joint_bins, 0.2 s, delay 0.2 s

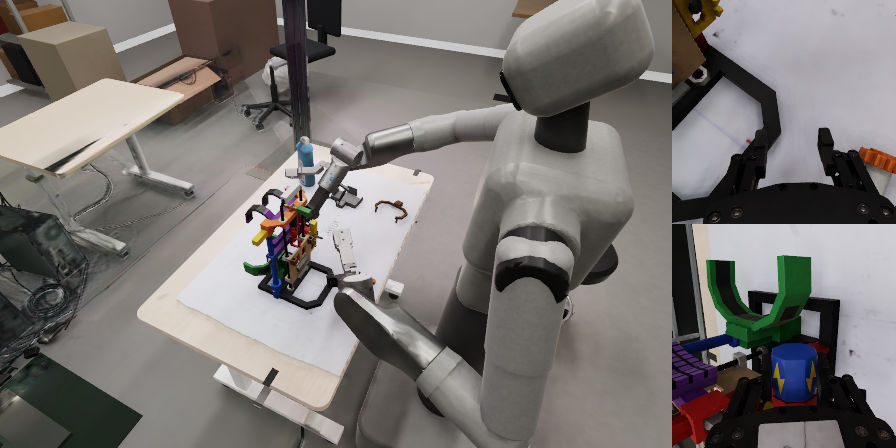R joints 53 34 -68 -74 129 39 -24, 521 -24 104, 27 68 -68, 1 -71 -71, 32. L joints 13 20 18 -115 10 41 -41, 356 48 58, 46 -61 -65, -79 -61 2, 39. Camera 95 614 844, 32 -65 -69, -90 -44 0

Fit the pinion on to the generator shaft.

128 128 128 128 128 128 128 82 136 139 121 137 117 91 115 168
